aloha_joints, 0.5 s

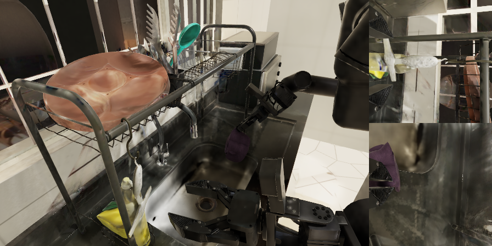R joints 15 -21 21 -128 -43 54 -42, 354 -118 95, 62 6 -78, 9 -100 0, 9. L joints 64 19 38 -119 45 -17 -14, 267 525 294, 98 14 -16, 14 -99 0, 75. Camera 80 769 666, 48 -72 -51, -84 -54 -4
[1.114, 0.337, 0.664, -2.071, 0.790, -0.299, -0.241, 0.73, 0.268, -0.361, 0.372, -2.239, -0.744, 0.937, -0.733, 0.09]

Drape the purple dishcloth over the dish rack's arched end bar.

[1.114, 0.337, 0.664, -2.071, 0.790, -0.299, -0.241, 0.74, 0.499, -0.420, 0.130, -2.357, -0.946, 0.846, -0.700, 0.00]
